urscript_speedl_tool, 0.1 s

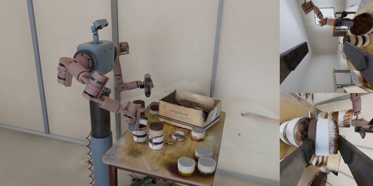R -6 794 1632, 21 46 86, 11 -89 44, 46. L 59 639 1808, -1 0 -100, 1 100 0, 82. Camera 953, 0 34 94, 100 0 0

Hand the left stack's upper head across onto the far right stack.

speedl(in_tool([-0.006, -0.002, 0.001, 0.00, 0.01, -0.02]), a=5) # right
rq_move(44) # right
speedl(in_tool([0.000, 0.000, 0.000, 0.00, 0.00, 0.00]), a=5) # left
rq_move(0) # left
